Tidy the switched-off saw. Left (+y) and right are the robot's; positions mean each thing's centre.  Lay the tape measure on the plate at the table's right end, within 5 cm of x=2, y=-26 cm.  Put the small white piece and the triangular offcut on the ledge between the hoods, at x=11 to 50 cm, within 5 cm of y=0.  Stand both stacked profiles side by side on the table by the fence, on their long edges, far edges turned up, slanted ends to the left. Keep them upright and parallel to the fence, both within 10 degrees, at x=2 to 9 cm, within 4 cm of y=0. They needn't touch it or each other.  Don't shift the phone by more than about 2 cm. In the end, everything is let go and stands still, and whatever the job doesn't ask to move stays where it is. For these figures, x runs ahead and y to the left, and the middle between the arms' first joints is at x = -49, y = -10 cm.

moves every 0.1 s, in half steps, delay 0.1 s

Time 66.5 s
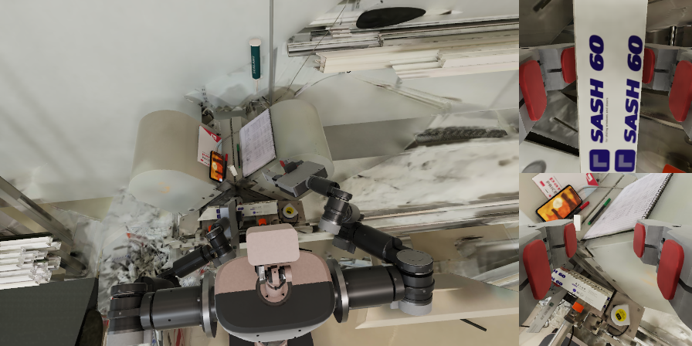C556 R509760431457561566584500555070e574752370 L468843429515575564504565424051e409788327

L499516502535500505500
L499512502536500505500
L498514501534500503500e496522424
L494514502533502506500e505516434
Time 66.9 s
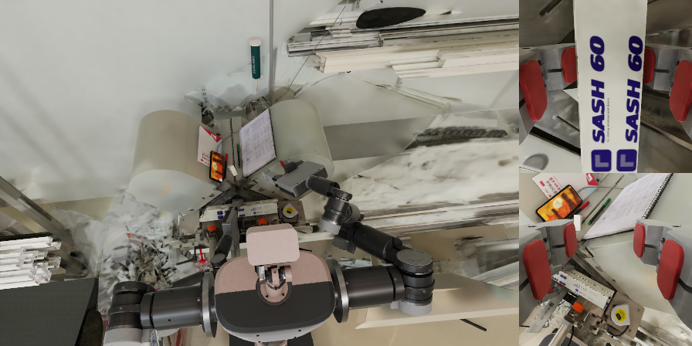C556 R509760431457561566584500555070e574752370 L468845431513555583503583445051e405794313

L491514506533500506500
L497512511533500506500
L494510518529500507500
L498508523528502505500e529488538
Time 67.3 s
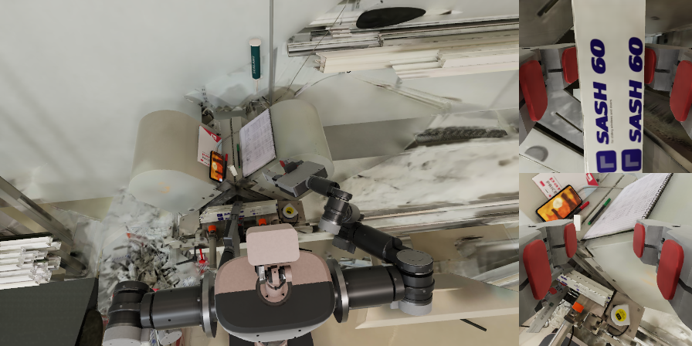C556 R509760431457561566584500555070e574752370 L467848432512533594501594466051e406795307

L499504519519502503500e531492523
L499506511507500502500
L498506507
L501510504
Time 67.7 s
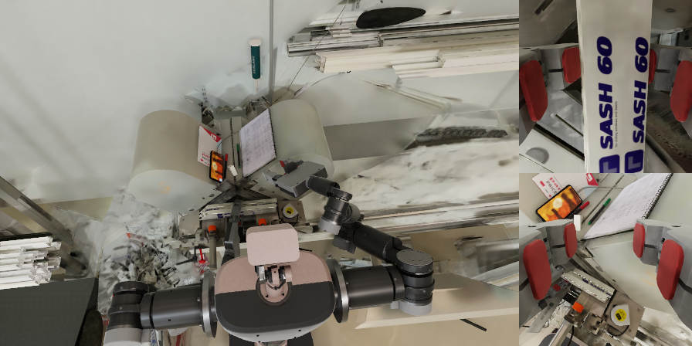C556 R509760431457561566584500555070e574752370 L467849436512523597498597478051e411794313

L499510504
L499504504
hold
L500502500500500500509
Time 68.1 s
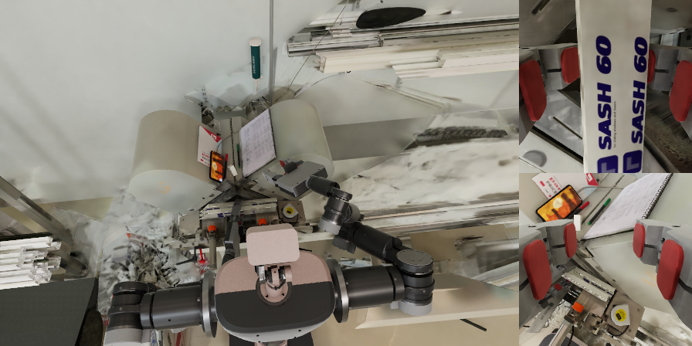C556 R509760431457561566584500555070e574752370 L467849437512522597498598478051e412793314

L501502498500500500509
L499502498500500500508e508502490
L499502498500500500510e508502490
L498504499499498498510
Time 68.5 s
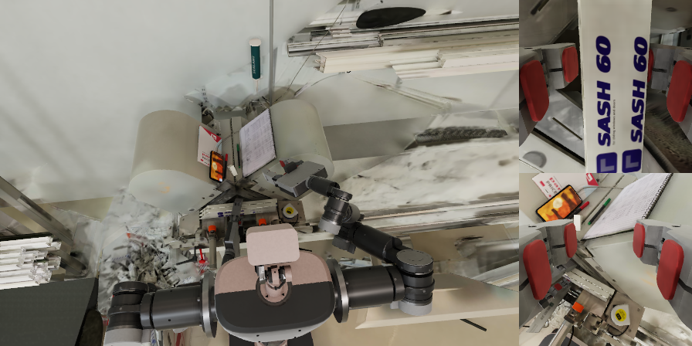C556 R509760431457561566584500555070e574752370 L467850437512522597498598478063e412793314

L499504498500500500512
L501504496500500500512
L501502496500500500512
L501504496500500500511
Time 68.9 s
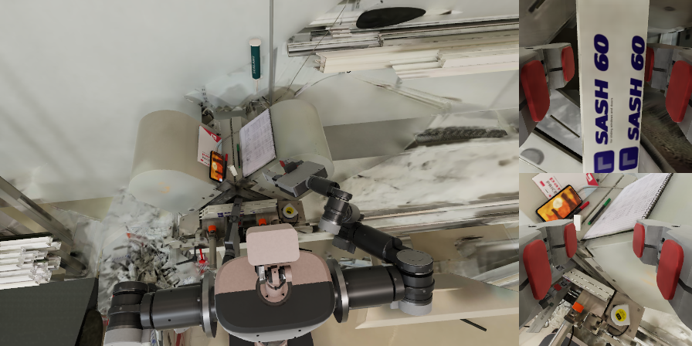C556 R509760431457561566584500555070e574752370 L467850436511522597499598478081e413793313

L501504496500500500508
L501502487
L502500477
L503502472
